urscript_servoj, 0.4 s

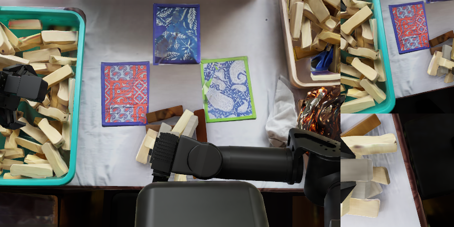R joints -36 -20 90 -105 58 12 87, 228 40 79, 5 -1 -100, 25 97 0, 32. L joints 7 71 0 -116 -6 13 -86, 344 366 262, -5 -25 -97, -98 18 0, 107. Camera 146 33 1171, 19 0 -98, 0 -100 0
servoj([-0.6347, -0.3407, 1.5641, -1.8332, 1.0072, 0.2090, 1.5201]) # right
rq_move(178) # right
servoj([0.1210, 1.2388, -0.0039, -2.0249, -0.1062, 0.2332, -1.5019]) # left
rq_move(0) # left

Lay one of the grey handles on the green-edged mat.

servoj([-0.6420, -0.3400, 1.5569, -1.8592, 1.0061, 0.2163, 1.5554]) # right
rq_move(255) # right
